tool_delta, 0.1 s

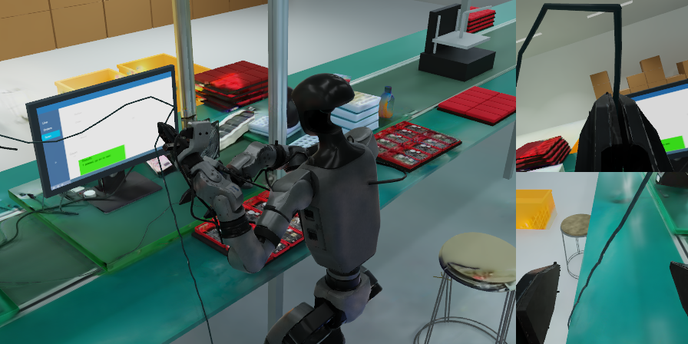R -146 716 1177, -65 27 -71, -74 0 68, 80. L -209 513 1186, -61 -48 63, 60 25 76, 3. Camera 958, 0 47 88, 100 0 0

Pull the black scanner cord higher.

R504496509502501499500 L515499510498505497497
